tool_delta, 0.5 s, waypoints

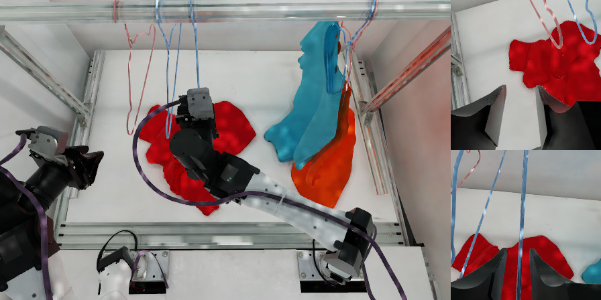R -58 574 318, -9 16 98, 100 -1 9, 28. L -295 551 197, 28 35 89, 95 3 -31, 36. Camera 900, 1 94 35, 100 -1 0

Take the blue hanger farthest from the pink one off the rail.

R501500501500500501499 L478496510486496501501
